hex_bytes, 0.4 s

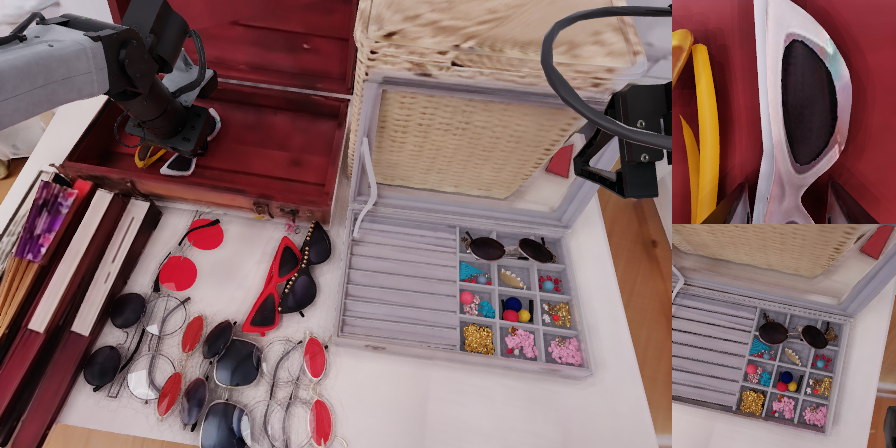R 255 244 209, -6 89 46, 99 0 12, 98. L -198 525 440, 10 95 30, 95 0 -30, 36. Camera 552, 5 86 50, 100 -6 0

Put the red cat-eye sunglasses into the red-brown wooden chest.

80080080080080080000073B8BD52480D80A801A0F
